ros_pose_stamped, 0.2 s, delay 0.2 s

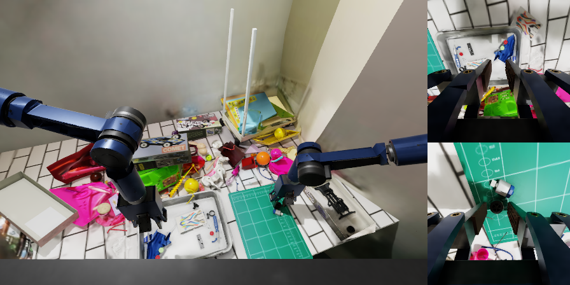R 373 -263 28, 0 1 -100, -2 100 1, 34. L 230 168 197, 0 0 -100, -18 98 0, 23. Base. Camera 22 -1 794, 66 0 -75, 0 -100 0
right_pose: {position: {x: 0.3728, y: -0.2632, z: 0.0281}, orientation: {x: 0.011, y: -1.000, z: -0.003, w: 0.001}}
right_gripper: {position: 0.0339}
left_pose: {position: {x: 0.2298, y: 0.1685, z: 0.1967}, orientation: {x: 0.091, y: -0.996, z: 0.000, w: 0.001}}
left_gripper: {position: 0.0229}
base: {forward: 0.0000, left: 0.0000, turn_left: 0.000}

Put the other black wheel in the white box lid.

right_pose: {position: {x: 0.3731, y: -0.2639, z: 0.0203}, orientation: {x: 0.012, y: -1.000, z: -0.002, w: 0.000}}
right_gripper: {position: 0.0079}
left_pose: {position: {x: 0.2298, y: 0.1684, z: 0.1967}, orientation: {x: 0.092, y: -0.996, z: 0.000, w: 0.001}}
left_gripper: {position: 0.0224}
